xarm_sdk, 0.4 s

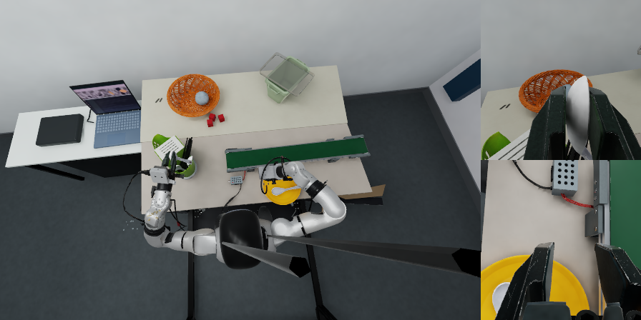R 239 -118 148, 15 54 -83, 99 -1 17, 29. L 310 225 330, 98 -21 2, -21 -98 -7, 12. Camera 53 -4 987, 30 -2 -95, -12 -99 -1
right.set_servo_cartesian([238.7, -117.8, 148.0, 168.7, -32.1, 95.5])
right.set_gripper_position(306)
left.set_servo_cartesian([310.1, 224.6, 330.4, -74.4, -85.6, -117.8])
left.set_gripper_position(129)

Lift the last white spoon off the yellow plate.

right.set_servo_cartesian([213.7, -181.6, 110.7, 175.0, -19.6, 93.1])
right.set_gripper_position(310)
left.set_servo_cartesian([302.6, 238.1, 330.4, -90.1, -82.5, -99.8])
left.set_gripper_position(0)
